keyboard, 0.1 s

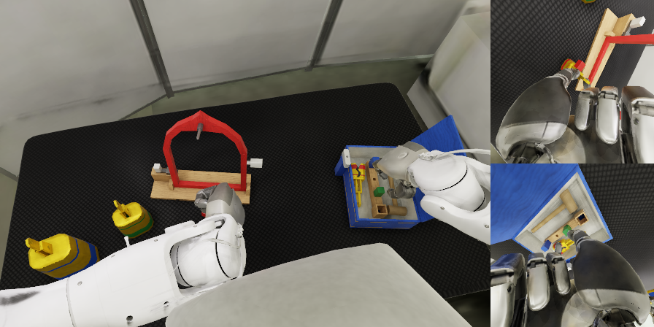R 348 687 313, 26 96 4, 14 0 -99, 27, tips -44 -78 199, -39 -110 198, -20 -77 99, -1 -80 93, 17 -86 82. L -73 678 237, -49 81 32, 44 -9 89, 15, tips -42 85 193, -42 109 195, -21 76 101, -1 78 95, 16 83 83. Camera 780, 0 88 47, 100 0 0

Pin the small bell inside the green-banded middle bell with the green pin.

R> z3 L> d1 f6 s1 k1 x15
